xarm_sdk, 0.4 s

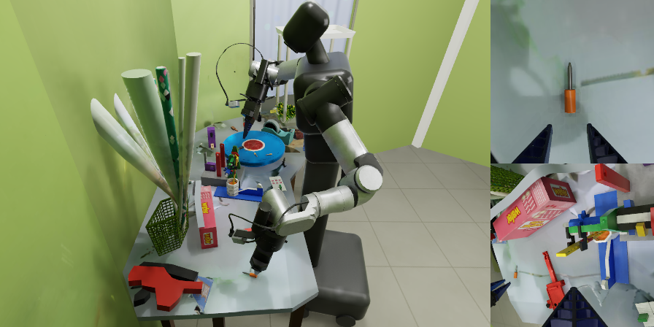R 283 50 272, 25 53 -81, -6 -83 -56, 0. L 137 528 53, 25 -5 -97, -19 -98 0, 33. Camera 58 1124 886, 17 -81 -57, -98 -20 0
right.set_servo_cartesian([283.2, 49.9, 271.8, -145.5, -9.9, -11.0])
right.set_gripper_position(0)
left.set_servo_cartesian([137.4, 528.2, 53.2, 180.0, -14.5, -10.8])
left.set_gripper_position(270)

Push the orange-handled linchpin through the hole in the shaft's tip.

right.set_servo_cartesian([283.0, 50.1, 271.9, -145.6, -9.9, -11.0])
left.set_servo_cartesian([140.5, 527.1, 47.7, 180.0, -14.6, -11.3])
left.set_gripper_position(276)
